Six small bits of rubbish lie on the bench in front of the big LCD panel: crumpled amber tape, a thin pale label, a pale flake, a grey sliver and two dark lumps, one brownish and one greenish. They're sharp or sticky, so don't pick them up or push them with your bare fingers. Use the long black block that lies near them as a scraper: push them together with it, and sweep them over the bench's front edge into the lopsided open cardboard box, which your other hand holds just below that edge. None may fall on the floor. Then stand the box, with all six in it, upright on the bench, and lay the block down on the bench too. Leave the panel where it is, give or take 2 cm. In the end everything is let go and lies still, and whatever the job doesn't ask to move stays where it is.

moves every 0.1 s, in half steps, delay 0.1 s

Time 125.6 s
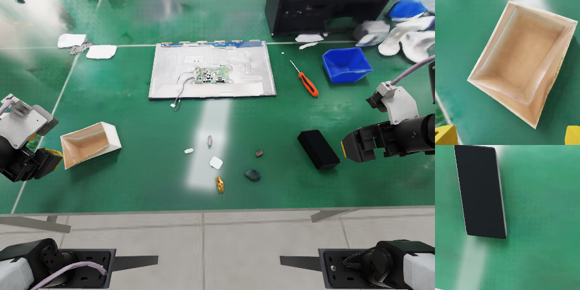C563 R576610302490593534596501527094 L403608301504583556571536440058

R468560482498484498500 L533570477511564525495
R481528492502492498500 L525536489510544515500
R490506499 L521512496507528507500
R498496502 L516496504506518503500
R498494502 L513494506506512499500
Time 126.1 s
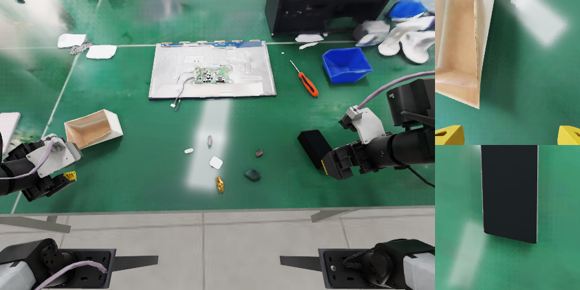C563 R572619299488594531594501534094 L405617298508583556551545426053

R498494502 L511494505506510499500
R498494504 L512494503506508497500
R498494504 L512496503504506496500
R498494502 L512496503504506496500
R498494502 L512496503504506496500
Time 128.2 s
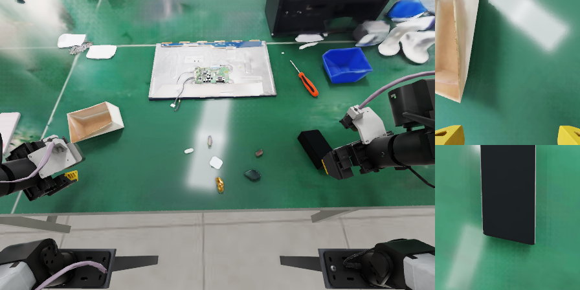C563 R572618299488594533594500533094 L407617298511581558548546426053

hold
L496502532500502500500
L493504562
L492508594496506500500
L489498616498506500500
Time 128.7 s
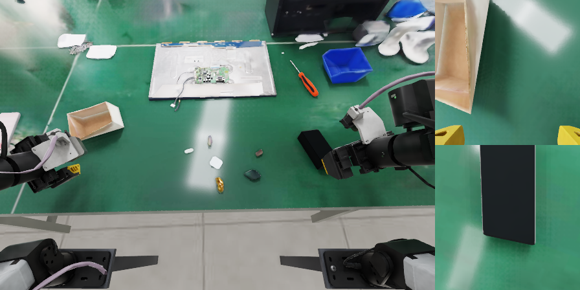C563 R572618299488594533594500533094 L406620309513582556548545424053

R497518508 L495500600
R494536515 L503512567
R492560517496500500493 L507530547
R492578517492500499493 L507544547
R494578513490500499493 L506552539496498500491
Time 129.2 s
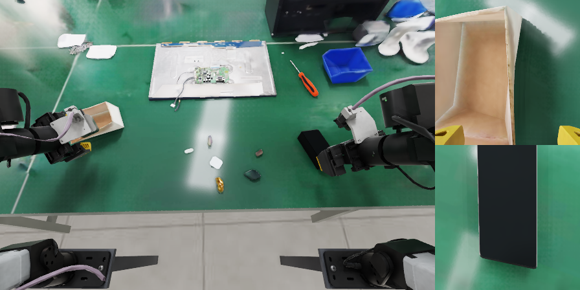C563 R570625304487592537594499534088 L407624323515579559544549425053

R495570509490500499500 L505558527492496501491
R495554508492500499492 L500548518492494501489
R496544504492500499494 L496538514494492501493
R498530500494502499491 L493526507494492501488
R500522498494502499493 L494522503494492501491
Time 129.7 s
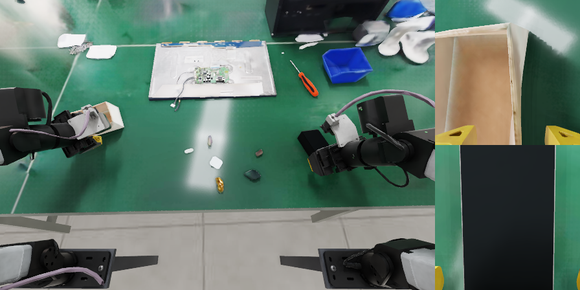C563 R569634307487593535594500534075 L408631328516580558544547424034

R502516498494500499489 L492516501496494502486
R502514498494500499492 L492512501496494504490
R502512498 L492510499496494504495
R502510498 L490512497496494504500
R502510498 L490510499496494502500
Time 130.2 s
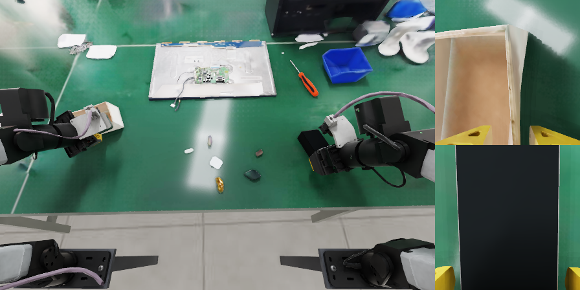C563 R569635307488593535594500533065 L409632329516580558544547424020

R502510498 L490510499496494502500
R502506498496500500460 L490510499496494502480
R502502500498500500460 L490510499496494502480
R500500500500500500460 L490510499496494502500
R500500500500500500460 L490508499496494502500
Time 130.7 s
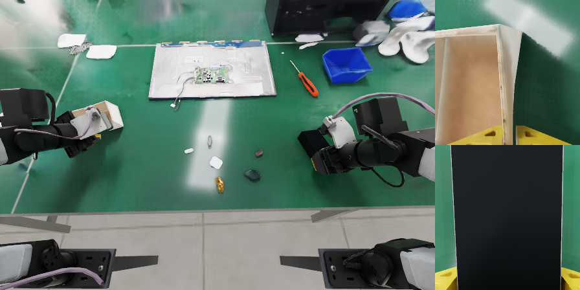C563 R569636306488594533594500533048 L409632328516580558545546423005

R500500500500500500460 L492508499496496504500
R494476495 L498476496
R487452491 L501446492
R475440489503506494490 L514418483
R466436498509512487490 L526396487510498503497
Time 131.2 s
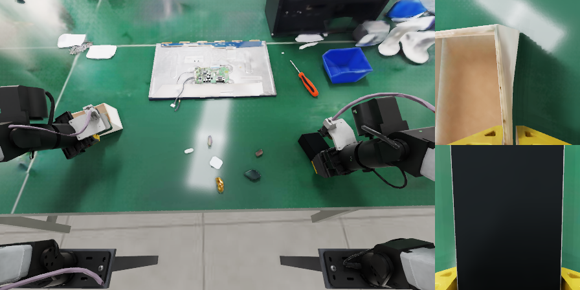C563 R567634301491596526594499534049 L410628323514585551545540420005

R454444513517528474490 L551402477516498502497
R452454517520542462490 L567424459516498500497
R456466517519542470490 L584452431512498499497
R464476520520536482490 L591480407506494501497
R464474520519528492490 L592494399502490500497
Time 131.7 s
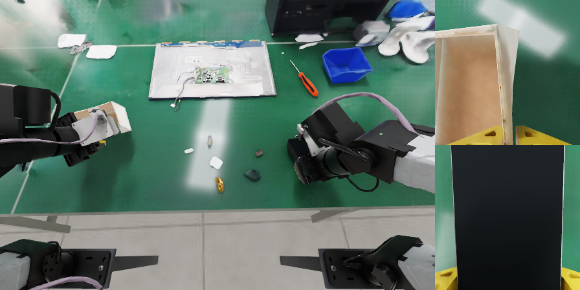C563 R556632298511595529595481525048 L427618311518582554538545419004

R456472519516518498490 L587494403504486500497
R468474521514514500490 L581492406506482499497
R484474520512510501490 L578490410506478497497
R494474521510508501490 L578488414508474497497
R494474519510506501490 L582484416511474495497
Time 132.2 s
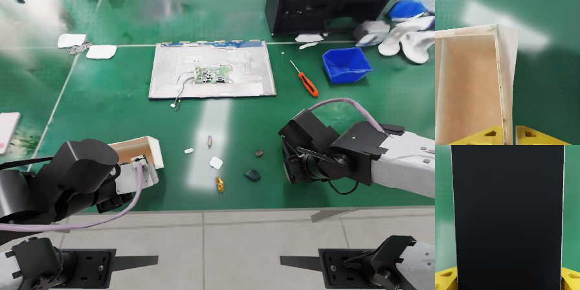C563 R552631298514594531596479519048 L449621285518585550529543415004

R494474519510504501490 L589474419513480489497
R494476519510504499490 L596468418514488481497
R494476519508502499490 L594472410512500481497
R494476519508502501490 L591478401510508483497
R492476519508502501490 L590480397508514485497
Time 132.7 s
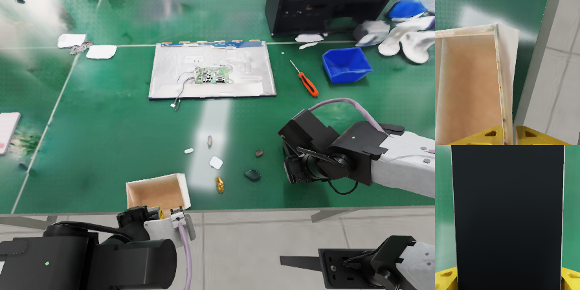C563 R552631298515594531596479518048 L470622260523584550521546414004

R492476519508502501490 L590482395508518487497
R492476519508502501490 L578482414507516489497
R492476519508502501490 L566482431505514489497
R494476519508502501490 L544478467505506489497
R494482515508502501490 L530476487505500489497
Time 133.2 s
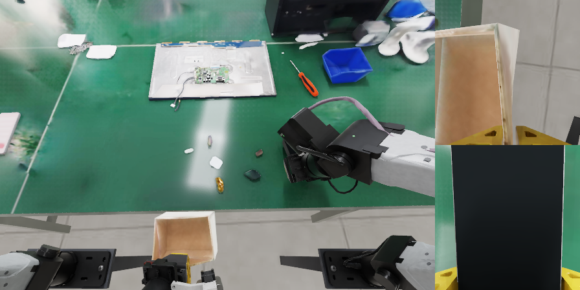C563 R551630300514593533596479517048 L481623244530583547511546412004

R499490510 L520474500505498491497
R499492506 L518476502505498491497
R499492506 L518476502505498492497
R499492506 L518476504507498493497
R499492506 L518478502507500493497
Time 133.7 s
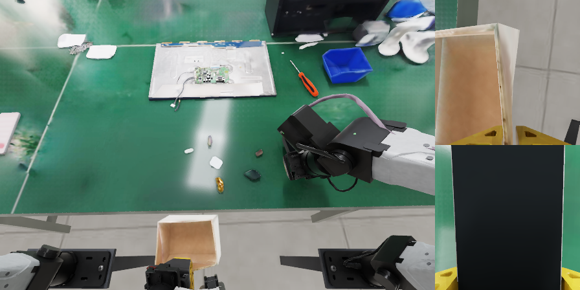C563 R551629300515593533596479516048 L482623243531583547512546412004

R499492506 L514478504507500493497
R499492506 L514478504505500492497
R499492506 L514478504505500492497
R500494504 L514478504505500492497
L514478504505500492497
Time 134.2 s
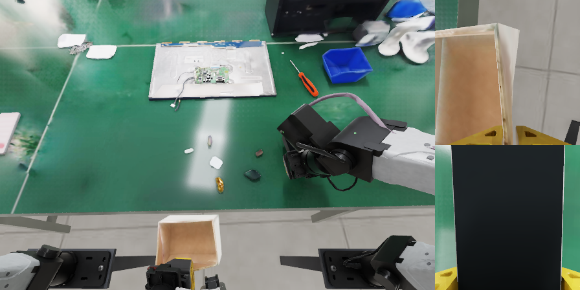C563 R551629301515593534596479516048 L482623243531583547512546412004

L514478504505500492497
L514480504505500492497
L510484501505500494497
L506490501
L504490500
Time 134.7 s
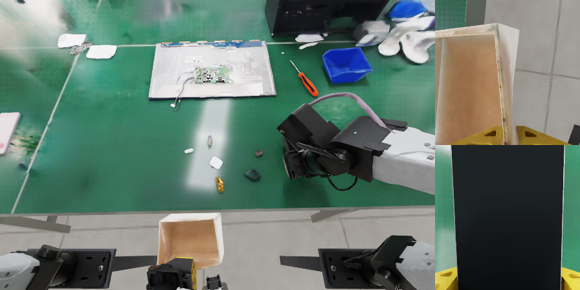C563 R551629301515593534596478516048 L483621244532581549513547413004

L504492500
L504494500
L502494500
L502494500
L502494500
L502494500
L502494500
L502494500
R487510494502498504490 L502522500
R473520491501498510490 L502552502
R463530486499498512490 L493590505
R466540476495500511490 L474622513504500515497
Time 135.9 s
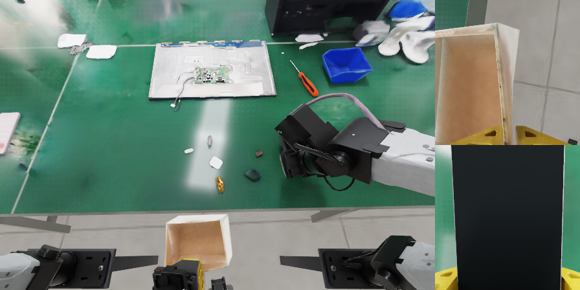C563 R547628302510592538597482516048 L487625243539579548517545412004

R467548470491500507490 L470632515504500517497
R468554466488502501490 L472628515504500515497
R463552468486502498490 L470626515502500514497
R459542471490502499490 L468626519504500515497
R444526480494502501490 L467612529504500515497
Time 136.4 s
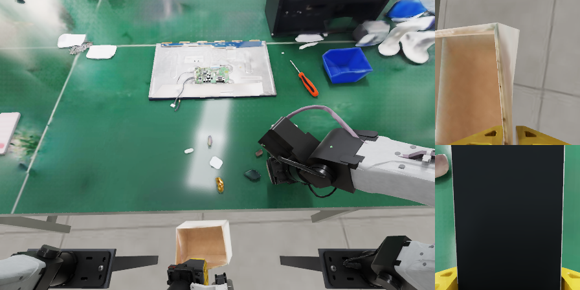C563 R538634297508593536597485518048 L488650243538579548516545412004

R429514486 L464600538504500515497
R423510487 L466566557502500514497
R429514484496506498490 L464544566502502516497
R431516484496506498490 L468526569500504514497
R433514485498506498490 L471520561500506516497
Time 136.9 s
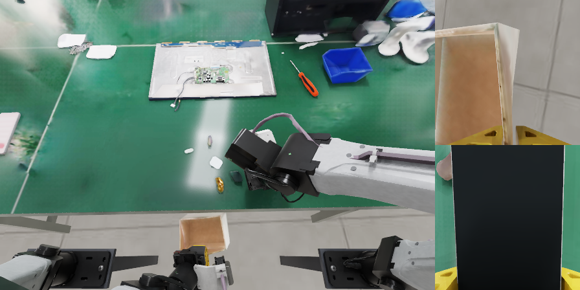C563 R521633295506593535597486519048 L487658255536578551519547414004

R433514487 L470518537498508516497
R433514487 L476516513497508512497
R431516486 L478514500497508510497
R433518485 L480512498495504508497
R437518485 L480512500495502506497
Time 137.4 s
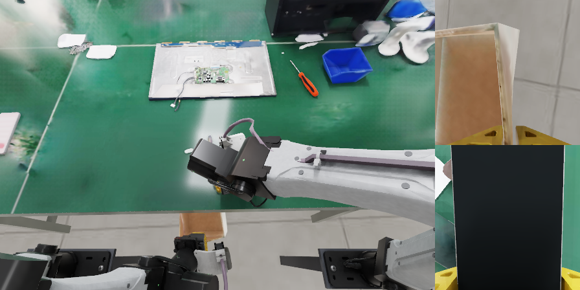C563 R505633293506593536598487518048 L486659258535579551515549414004

R441520485 L480512500495502506497
R472492495498504498490 L480512500495502506497
R498464500498502502490 L480512500495502506497
R513448513498498504490 L480512500495502506497
R510434523499492510490 L480512500495502506497
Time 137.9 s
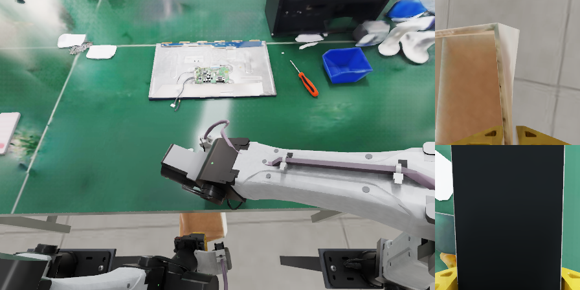C563 R501629292507593535597486517048 L485660258534580550514548414004

R500442552499468510490 L484510500
R492462572497442508490 L492504499
R486488587496418502490
R482500591494404497490
R476504592494394497490
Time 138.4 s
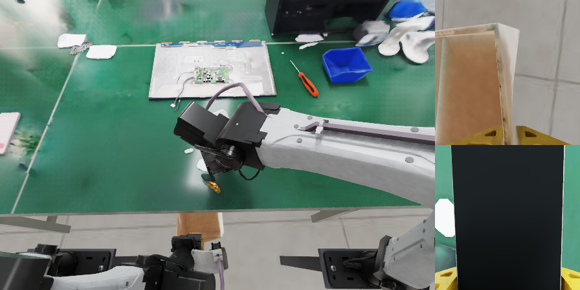C563 R500621310490593535588492547048 L484661258533581549513548413004

R470516591494390495490
R468532587493386493490
R467538583492384495490
R465534583492384499490
R463530582492384503490
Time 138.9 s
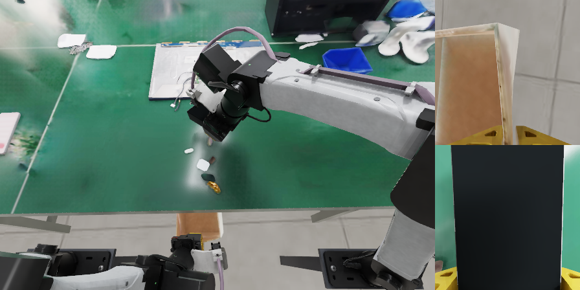C563 R496622332476595521544491589048 L483660258533581549513547413004

R463530564493398507490
R466534549495410509490
R472550515493436509490
R474564495495458511490
R484566482491476509490
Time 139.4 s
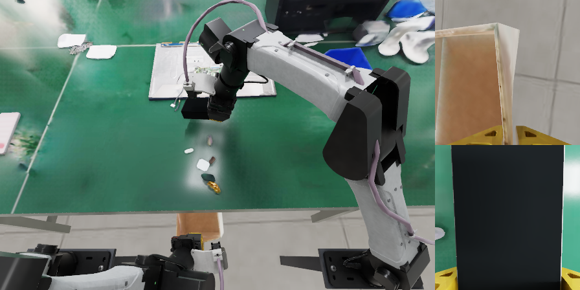C563 R492627342469594512506489599048 L483660258533581549513547413004

R493566473487486505490
R497552470485490504490
R495538475485492504490
R495528475487492507490
R492524479487492507490
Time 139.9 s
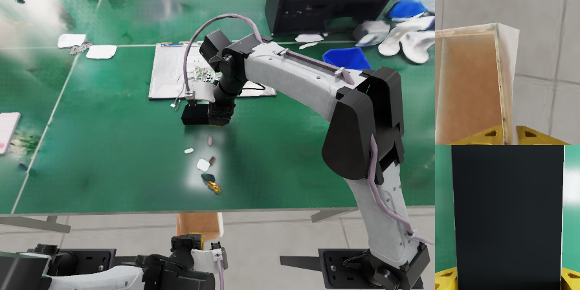C563 R493631341469595511504490599048 L483660258533581549513547413004

R492524477487492507490
R494522477487492507490
R494522479487492507490
R494522477487492507490
R494522479487492507490
R494522479487492505490
R494522479487492505490
R494522479489494507490
R492522481489494507490
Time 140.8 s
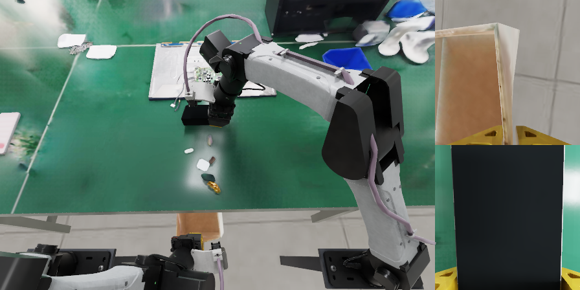C563 R492632341469595510503490599048 L483660258533581549513547413004

R494522479489494507490
R494520479487494505490
R494520479487494505490
R494520479487494507490
R492518481489494507490
